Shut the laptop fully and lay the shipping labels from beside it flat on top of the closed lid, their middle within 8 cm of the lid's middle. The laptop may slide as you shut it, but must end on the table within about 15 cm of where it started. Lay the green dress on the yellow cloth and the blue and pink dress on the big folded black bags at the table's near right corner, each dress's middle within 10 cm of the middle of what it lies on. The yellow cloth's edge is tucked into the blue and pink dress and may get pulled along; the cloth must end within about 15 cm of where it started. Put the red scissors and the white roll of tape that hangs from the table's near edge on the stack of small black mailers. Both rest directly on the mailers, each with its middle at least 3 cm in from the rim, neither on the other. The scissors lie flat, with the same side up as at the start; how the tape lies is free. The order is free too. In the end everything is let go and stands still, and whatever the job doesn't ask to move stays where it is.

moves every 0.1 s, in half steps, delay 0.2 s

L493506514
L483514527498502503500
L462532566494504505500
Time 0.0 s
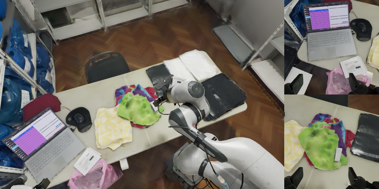C560 R534710364472589537578498563089e619659240 L389707249470587538577499563088e498659144

L445550601491506506500
L432566630488508506500
L423576651487508505500
L415576662485506507500
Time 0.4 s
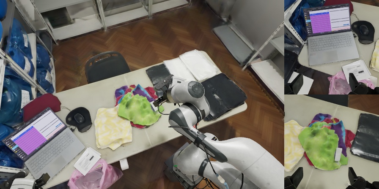C560 R534710364472589537578498563089e619659240 L384710256466586538578503562088e493653150

L408574668485506507500
L406574668485506507500
L402574666485504507500
L404572664487504508500
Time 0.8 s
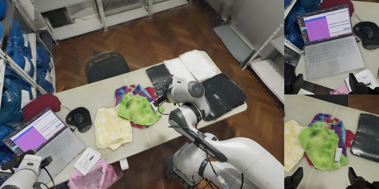C560 R534710364472589537578498563089e619659240 L374722276463587534581511558088e476637170

L408570665488504506500
L415568665491504506500
L421566664493504507500
L431562656496498517500
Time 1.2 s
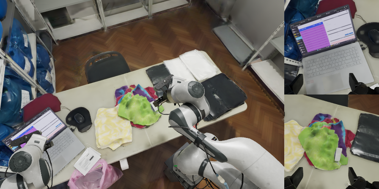C560 R534710364472589537578498563089e619659240 L363733296460587528582520554088e455632193

L445550629501496520500
L452550630501490530500
L462532600502490526500
L463536613503484538500
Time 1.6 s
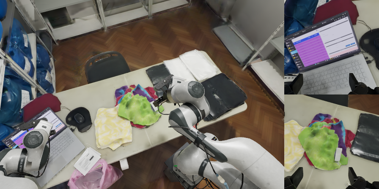C560 R534710364472589537578498563089e619659240 L355743316453584526581529551088e436636208

L467524594503486534500
L464536619506482551500
L469548644507478563500
L472560668509476574500
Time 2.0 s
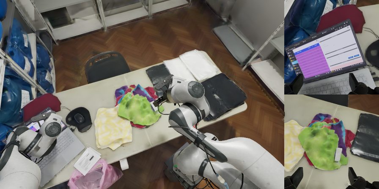C560 R534710364472589537578498563089e619659240 L352750328439576523573542555088e428643221

L481572686510476577500
L482578692510476580500
L460580667513476580500
L440578643518478580500
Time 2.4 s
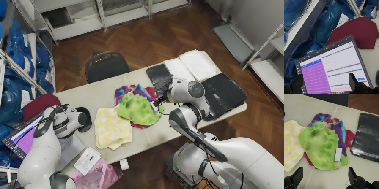C560 R534710364472589537578498563089e619659240 L350758347414549516547563561088e428658241

L429562599517482567500
L426540568517486553500
L444506549515492535500
L463484535512496521500
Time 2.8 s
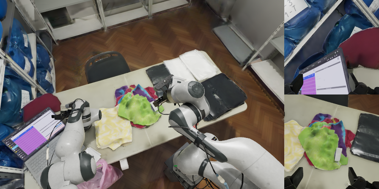C560 R534710364472589537578498563089e619659240 L346772363402516508517573566088e432689262

L481472528511498512500
L492468522509498508500
L499474516507498507500
L499480512504498505500
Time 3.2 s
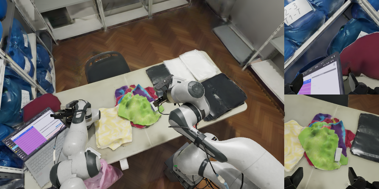C560 R534710364472589537578498563089e619659240 L340774366400506506509571569088e432703266

L502490508
L502496504
hold
hold
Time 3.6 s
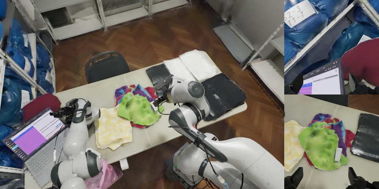C560 R534710364472589537578498563089e619659240 L340771368400504506507570571088e432704266

hold
hold
hold
hold
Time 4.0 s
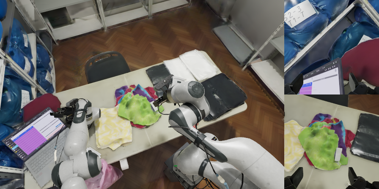C560 R534710364472589537578498563089e619659240 L340771368400504505506570571088e432705266

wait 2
L492500502500502500500
L482502505503504499500
L460506512506508499500
L441514518507512497500
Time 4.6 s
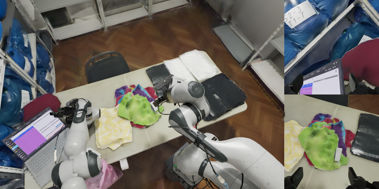C560 R534710364472589537578498563089e619659240 L339771368400503505506570571088e432705266

L421516519508510496500
L409518515509508497500
L416514510508504496500
L428508506507504497500
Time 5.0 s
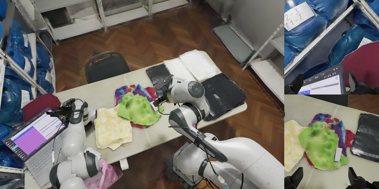C560 R534710364472589537578498563089e619659240 L332771370400503509508570571088e429707265

L453498497504502498500
L474488489501500498500
L490482483498498496500
L494474474497494498500
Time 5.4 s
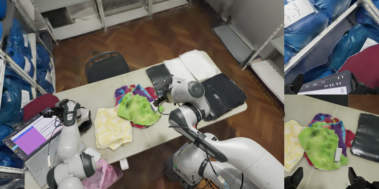C560 R534710364472589537578498563089e619659240 L322770369400502509508568573089e425711264

L496464463494492498500
L496456453494488498500
L497450444492486497500
L498446436492482497500
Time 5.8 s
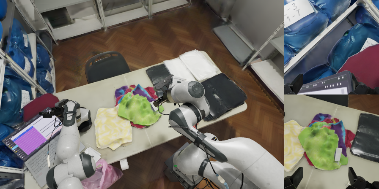C560 R534710364472589537578498563089e619659240 L322770368400503509509569572089e424710264

L503444432491480499500
L510444429491478499500
L516446428491478499500
L520450429491478499500
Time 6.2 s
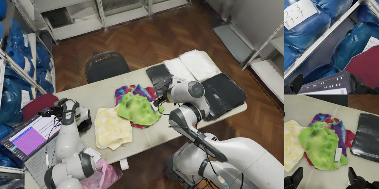C560 R534710364472589537578498563089e619659240 L322765366400503506507571570089e425705264

L521452427492478497500
L521454427492476497500
L522456425492476497500
L523456424492476497500
